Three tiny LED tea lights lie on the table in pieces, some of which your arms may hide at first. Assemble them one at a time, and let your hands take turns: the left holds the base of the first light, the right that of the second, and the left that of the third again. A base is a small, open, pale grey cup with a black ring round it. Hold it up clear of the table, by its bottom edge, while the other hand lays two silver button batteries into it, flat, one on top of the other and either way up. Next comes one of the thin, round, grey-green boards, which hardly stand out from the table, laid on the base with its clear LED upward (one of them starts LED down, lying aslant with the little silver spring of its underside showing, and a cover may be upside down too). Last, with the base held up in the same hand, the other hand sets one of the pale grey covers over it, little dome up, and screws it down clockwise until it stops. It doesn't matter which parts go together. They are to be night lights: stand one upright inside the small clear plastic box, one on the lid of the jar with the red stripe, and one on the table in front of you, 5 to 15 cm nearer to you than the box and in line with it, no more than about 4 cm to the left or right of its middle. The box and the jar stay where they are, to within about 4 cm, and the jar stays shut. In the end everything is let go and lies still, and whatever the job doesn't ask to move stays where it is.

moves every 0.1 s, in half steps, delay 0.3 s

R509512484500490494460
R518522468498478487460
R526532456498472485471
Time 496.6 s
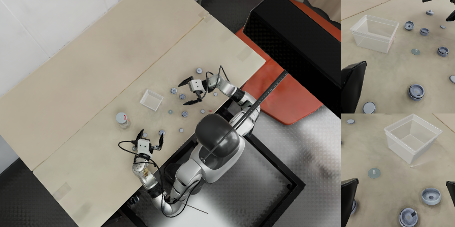C574 R515827366413544478472492596085e592812349 L484822323527525593596486476086e500815244

R526534456497476486489
R525530461497480489500
R516518477500488492500
R513514480500488494500
R512514478500488494500
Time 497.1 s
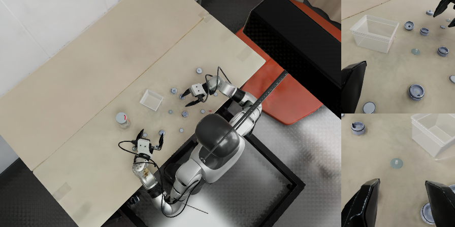C574 R519831359420550465458497591043e593811349 L484822323527525593596486476086e500815244

R513514480500490494500
R512514484500492494500
R511510485500492494500
R509510484501492496500
R511510485501492496500
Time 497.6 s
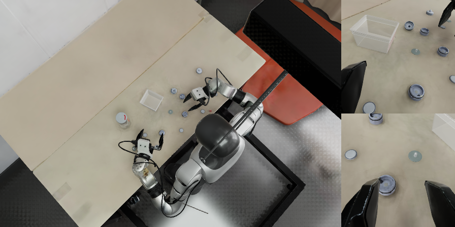C574 R521835355426553459451499587042e594810348 L484822323527525593596486476086e500815244

R509510484500492497500
R507506490500494497500
R504504496
R503502497
hold
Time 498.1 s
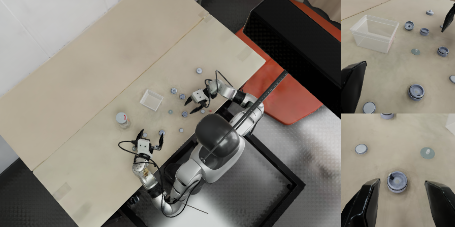C574 R523837352429554455447500585042e595810348 L484822323527525593596486476086e500815244

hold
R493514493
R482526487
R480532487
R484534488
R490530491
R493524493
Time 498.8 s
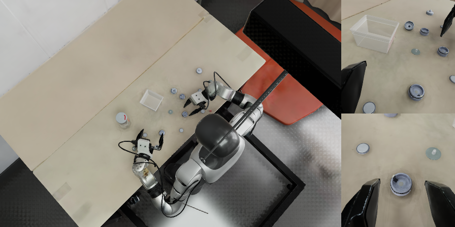C574 R522839350430555454446501584042e594811348 L484822323527525593596486476086e500815244

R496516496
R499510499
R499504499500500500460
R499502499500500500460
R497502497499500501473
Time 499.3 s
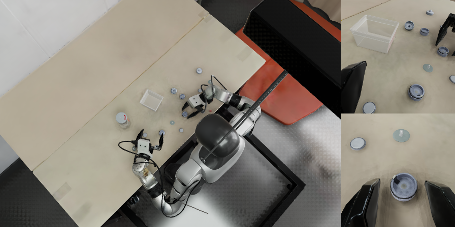C574 R520845349430556454446501584042e592814346 L484822323527525593596486476086e500815244

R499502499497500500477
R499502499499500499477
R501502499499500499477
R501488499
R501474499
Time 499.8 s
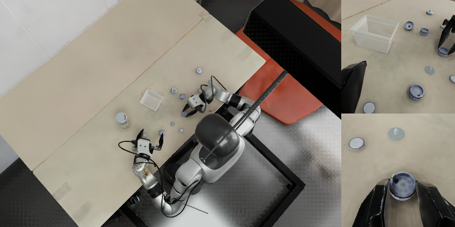C574 R520845349430555454446501584024e592814346 L484822323527525593596486476086e500815244

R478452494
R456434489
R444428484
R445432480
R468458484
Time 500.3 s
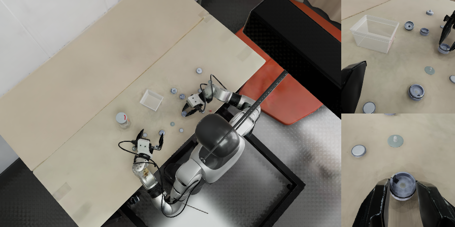C574 R518840348431556455446501584024e591813348 L484822323527525593596486476086e500815244

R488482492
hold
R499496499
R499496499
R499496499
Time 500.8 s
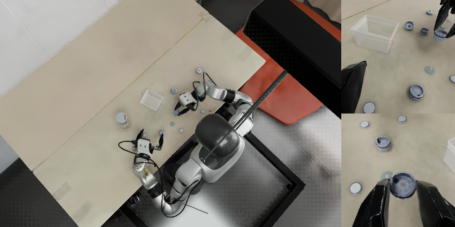C574 R510830346431556454446502584024e583812353 L484822323527525593596486476086e500815244

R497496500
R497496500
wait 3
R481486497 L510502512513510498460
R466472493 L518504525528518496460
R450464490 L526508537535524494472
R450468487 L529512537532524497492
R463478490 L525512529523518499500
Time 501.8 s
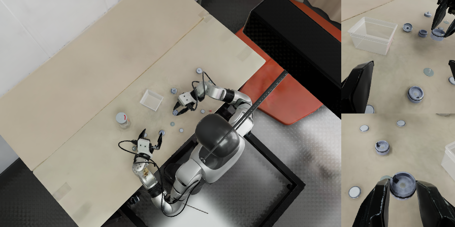C574 R507828346430555454446500584024e581811354 L485822324530520593595486473062e501816246

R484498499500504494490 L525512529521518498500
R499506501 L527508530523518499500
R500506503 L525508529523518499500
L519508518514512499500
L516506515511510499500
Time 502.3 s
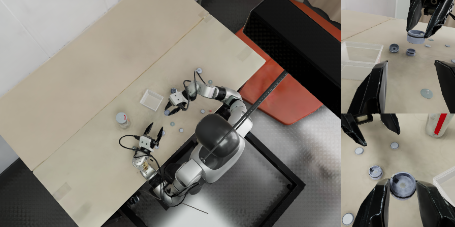C574 R499821344430555454446500584024e571809357 L490823332543498590590491457044e502823255

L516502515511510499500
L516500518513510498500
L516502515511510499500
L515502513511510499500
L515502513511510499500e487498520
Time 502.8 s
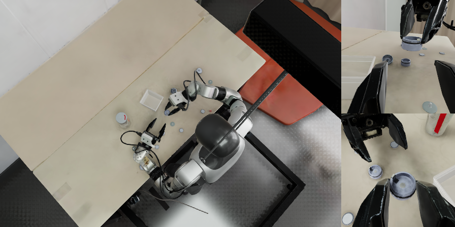C574 R499821344430555455446501584024e571809357 L493825336550487586586494449044e502825263

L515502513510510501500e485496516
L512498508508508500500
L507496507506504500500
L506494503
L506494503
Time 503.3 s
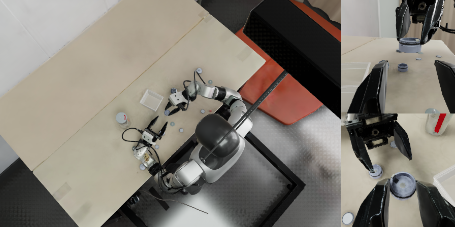C574 R499822344430555455446501584024e571809357 L495826338554481582583498444044e501826267

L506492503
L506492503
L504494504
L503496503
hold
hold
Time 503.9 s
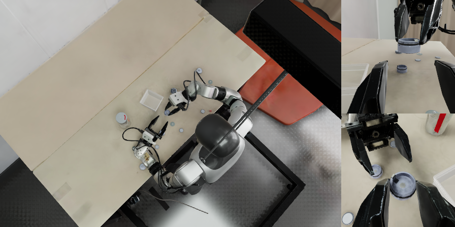C574 R499822344430555455446501584024e571809357 L496826339555480581583498444044e501826268

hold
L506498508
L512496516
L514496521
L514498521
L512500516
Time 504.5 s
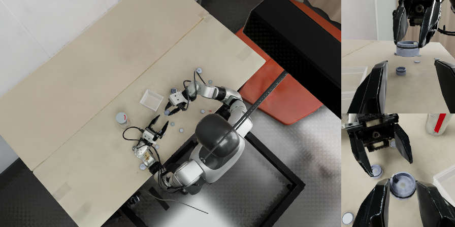C574 R499822344430555455446501584024e571809357 L496825340556479580582499443044e501826268

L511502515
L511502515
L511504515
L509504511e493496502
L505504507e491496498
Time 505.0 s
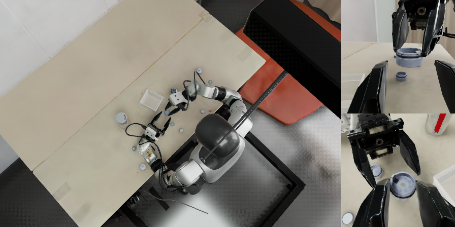C574 R499822344430555455446501584024e571809357 L499824343556479580582499443044e501826270

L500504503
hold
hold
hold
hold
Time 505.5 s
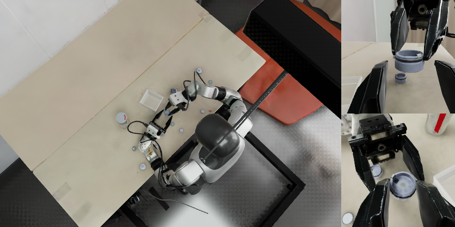C574 R499822344430555455446501584024e571809357 L501824345556479580582499442044e501826271

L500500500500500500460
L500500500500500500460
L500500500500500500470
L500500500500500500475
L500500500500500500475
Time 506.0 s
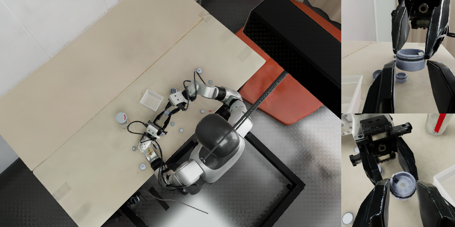C574 R499822344430555455446501584024e571809357 L500825345556479580582499443028e501826271

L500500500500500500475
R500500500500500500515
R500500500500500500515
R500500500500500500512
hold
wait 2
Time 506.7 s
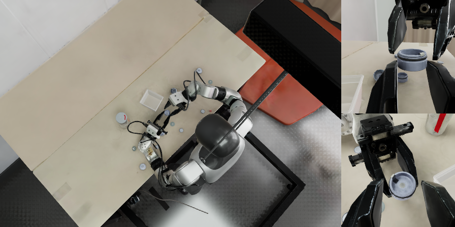C574 R499822344430555455446501584036e571809358 L500825345556479581582499443026e501826271

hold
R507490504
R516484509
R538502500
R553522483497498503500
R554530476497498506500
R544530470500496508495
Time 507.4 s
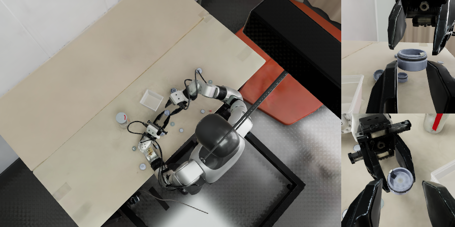C574 R501821345430556456447501585037e573809357 L500825345556479581582499443026e501826271

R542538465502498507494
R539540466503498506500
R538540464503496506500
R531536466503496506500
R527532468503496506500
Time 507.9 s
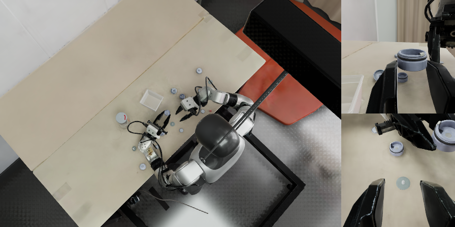C574 R512831339430554454447504585033e586813350 L500825345556479581582499443026e501826271

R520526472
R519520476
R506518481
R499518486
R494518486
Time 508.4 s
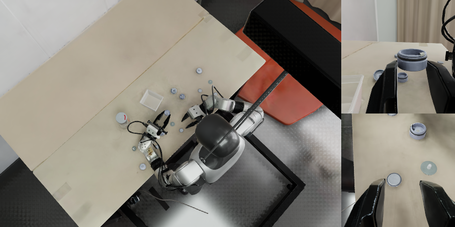C574 R519838333429553454447501585032e595815342 L500825345556479581582499443026e501826271

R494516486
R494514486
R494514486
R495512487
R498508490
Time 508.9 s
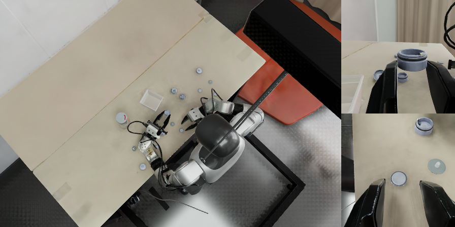C574 R518842332429553454446500584032e595816341 L500825345556479581582499443026e501826271

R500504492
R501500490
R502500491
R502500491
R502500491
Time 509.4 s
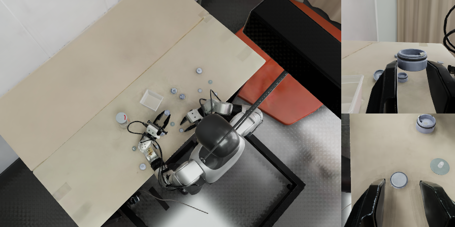C574 R517844331429553454446500584032e594816340 L500825345556479581582499443026e501826271

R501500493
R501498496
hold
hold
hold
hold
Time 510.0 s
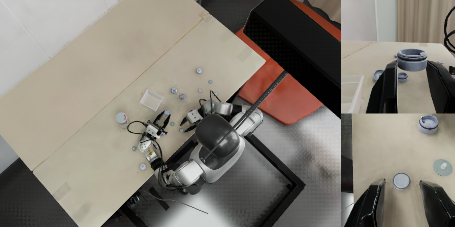C574 R517844330429553454446501584032e594817340 L500825345556479581582499443026e501826271

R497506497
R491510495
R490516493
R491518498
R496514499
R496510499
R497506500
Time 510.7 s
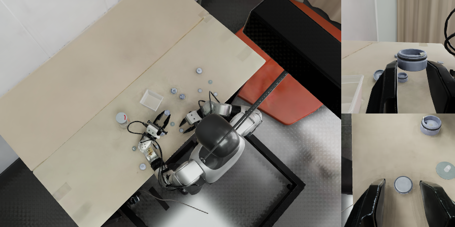C574 R516845329429553453446501584032e593817340 L500825345556479581582499443026e501826271

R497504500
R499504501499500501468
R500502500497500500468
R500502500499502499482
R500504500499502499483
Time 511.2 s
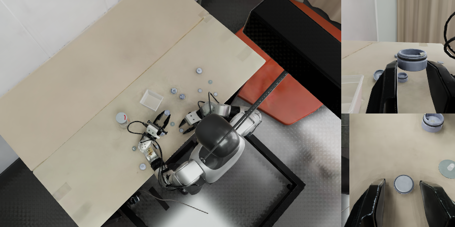C574 R516847329429552453445501584025e593818339 L500825345556479581582499443026e501826271

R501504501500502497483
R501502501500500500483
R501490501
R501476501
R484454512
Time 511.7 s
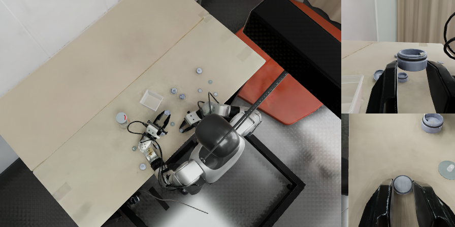C574 R515847329428552453446501584018e593818340 L500825345556479581582499443026e501826271

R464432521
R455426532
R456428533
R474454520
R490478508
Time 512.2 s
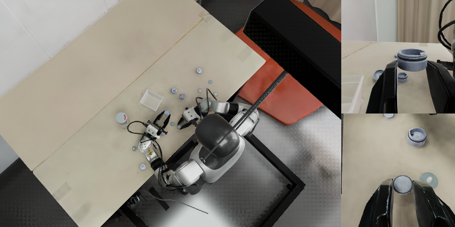C574 R512839333428553454446500584018e589817343 L500825345556479581582499443026e501826271

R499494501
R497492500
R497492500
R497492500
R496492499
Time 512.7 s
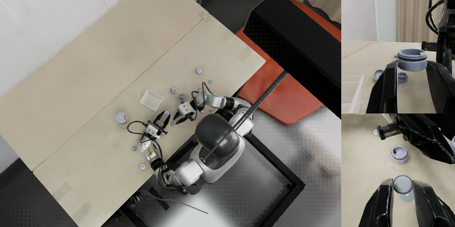C574 R508833336429553454446502584018e583816348 L500825345556479581582499443026e501826271

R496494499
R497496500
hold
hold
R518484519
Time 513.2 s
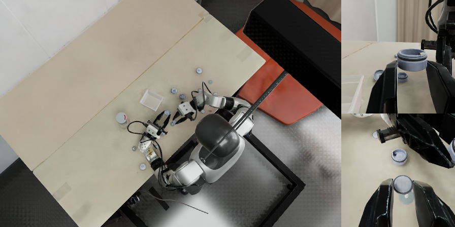C574 R507832336428552453446501584018e583816349 L500825345556479581582499443026e501826271

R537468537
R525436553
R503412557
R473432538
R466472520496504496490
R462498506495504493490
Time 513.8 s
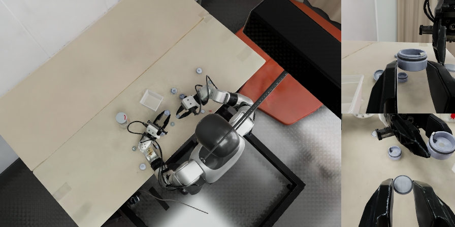C574 R511824342428552453445499583018e584813352 L500825345556479581582499443026e501826271

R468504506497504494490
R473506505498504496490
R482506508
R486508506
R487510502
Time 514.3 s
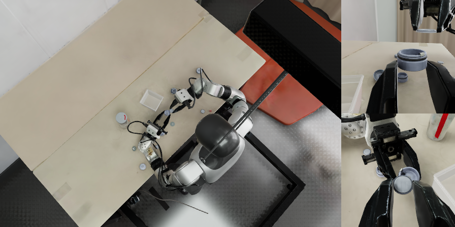C574 R503817344429551452444501583018e575809357 L500825345556479581582499443026e501826271

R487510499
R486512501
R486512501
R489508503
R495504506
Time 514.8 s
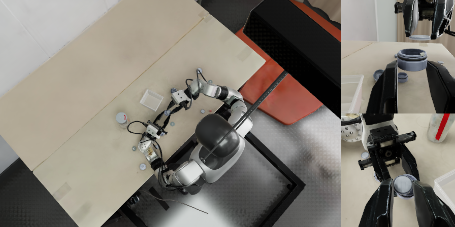C574 R500818343429551451444502583018e572810357 L500825345556479581582499443026e501826271

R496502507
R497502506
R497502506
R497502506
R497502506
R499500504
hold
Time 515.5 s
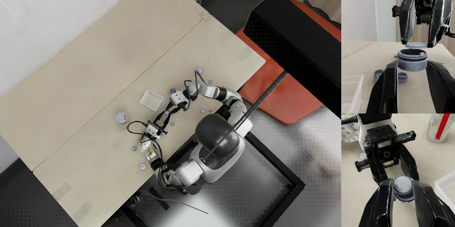C574 R499819343429551452445502584018e571810357 L500825345556479581582499443026e501826271

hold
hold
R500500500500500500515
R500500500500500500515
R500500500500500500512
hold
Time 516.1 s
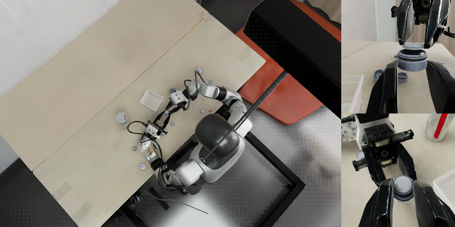C574 R499819344429552453446502584019e571810357 L500825345556479581582499443026e501826271

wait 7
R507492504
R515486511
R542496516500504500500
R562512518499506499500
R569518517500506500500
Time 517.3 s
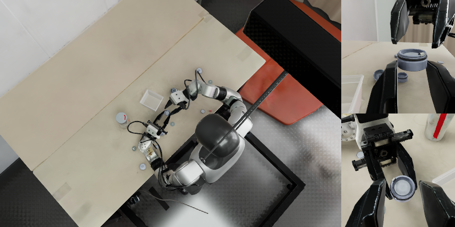C574 R499819344428552453446501584031e573810357 L500825345556479581582499443026e501826271

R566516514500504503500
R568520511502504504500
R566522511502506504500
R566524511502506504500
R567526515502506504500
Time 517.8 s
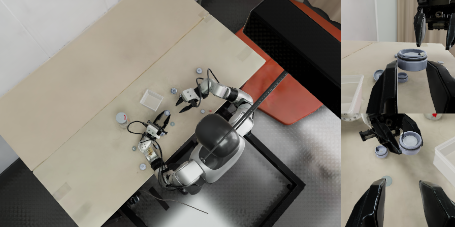C574 R513823349427553457451503587031e586810353 L500825345556479581582499443026e501826271

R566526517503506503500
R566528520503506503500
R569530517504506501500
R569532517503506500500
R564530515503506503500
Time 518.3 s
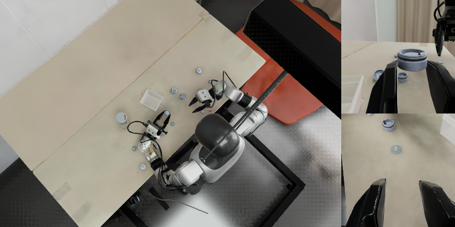C574 R528830351424552460455503589031e600810343 L500825345556479581582499443026e501826271

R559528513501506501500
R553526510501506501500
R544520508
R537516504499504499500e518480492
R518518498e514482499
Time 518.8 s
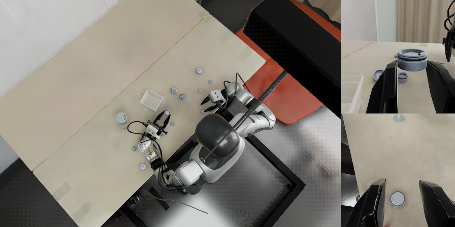C574 R542837354422552465460501592031e607809334 L500825345556479581582499443026e501826271

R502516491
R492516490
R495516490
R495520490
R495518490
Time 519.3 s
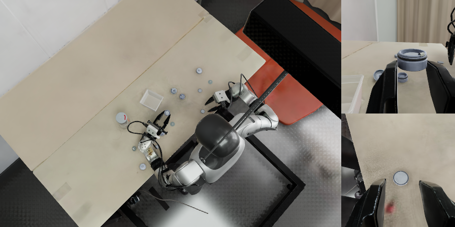C574 R546840355422552467461500592031e609808332 L500825345556479581582499443026e501826271

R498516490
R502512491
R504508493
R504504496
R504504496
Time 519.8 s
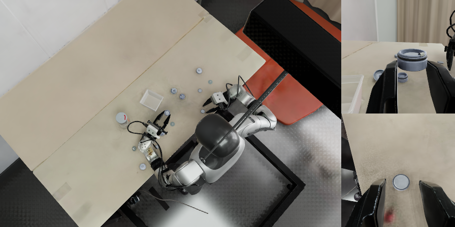C574 R544843354421552467461500592031e607809332 L500825345556479581582499443026e501826271

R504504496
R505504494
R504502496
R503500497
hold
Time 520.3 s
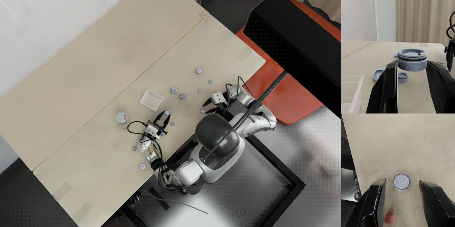C574 R544844354422552467461501592031e607809332 L500825345556479581582499443026e501826271

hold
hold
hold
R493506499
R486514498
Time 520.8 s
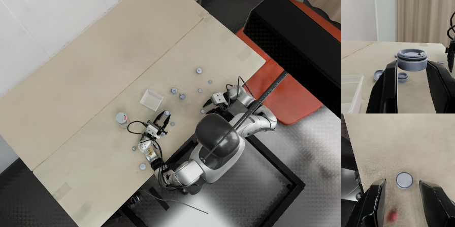C574 R544844353422552466461502592031e607809332 L500825345556479581582499443026e501826271

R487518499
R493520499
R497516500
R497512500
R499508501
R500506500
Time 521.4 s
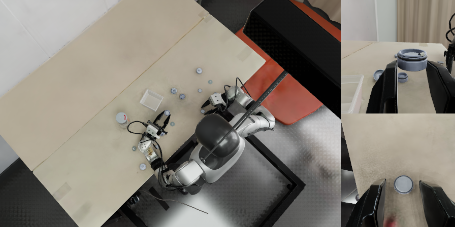C574 R542846353422552466461502592031e606811332 L500825345556479581582499443026e501826271

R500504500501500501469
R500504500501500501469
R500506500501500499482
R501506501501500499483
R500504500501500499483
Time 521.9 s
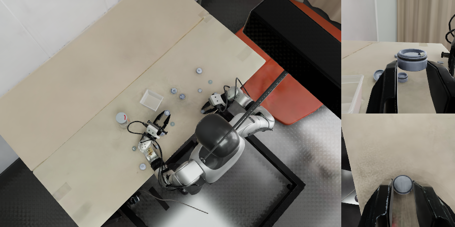C574 R542847353421551466461501592018e606811332 L500825345556479581582499443026e501826271

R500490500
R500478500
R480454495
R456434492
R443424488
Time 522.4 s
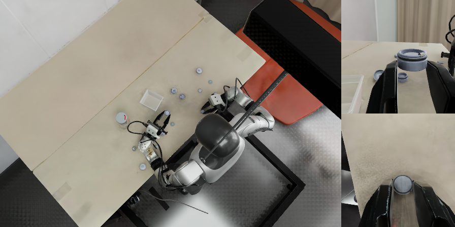C574 R542847353422552466461501592018e606811333 L500825345556479581582499443026e501826271

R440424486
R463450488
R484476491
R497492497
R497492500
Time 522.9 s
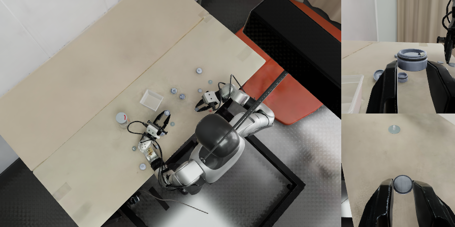C574 R533834352422553467461500592018e605809337 L500825345556479581582499443025e501826271

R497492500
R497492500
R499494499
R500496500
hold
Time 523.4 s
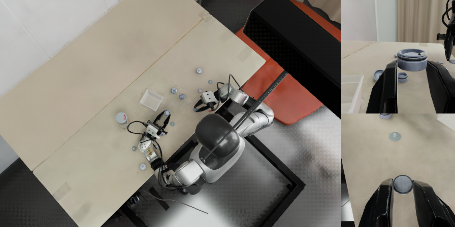C574 R532833351422553467462501592018e605809338 L500825345556479581582499443025e501826271

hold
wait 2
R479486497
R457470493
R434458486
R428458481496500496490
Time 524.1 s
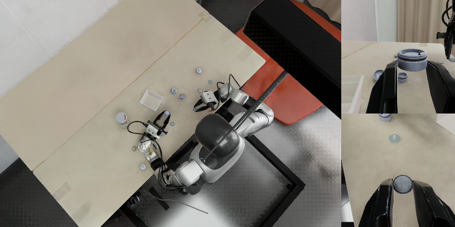C574 R531832351421552467461500592018e604809340 L500825345556479581582499443025e501826271

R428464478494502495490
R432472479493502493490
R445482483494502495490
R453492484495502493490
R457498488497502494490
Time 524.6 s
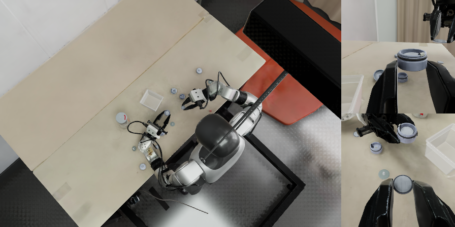C574 R515820349420551467461498592018e592810350 L500825345556479581582499443025e501826271

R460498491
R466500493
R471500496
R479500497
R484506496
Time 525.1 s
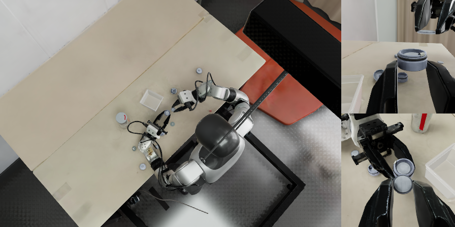C574 R505817346421551466461500592018e579810356 L500825345556479581582499443025e501826271

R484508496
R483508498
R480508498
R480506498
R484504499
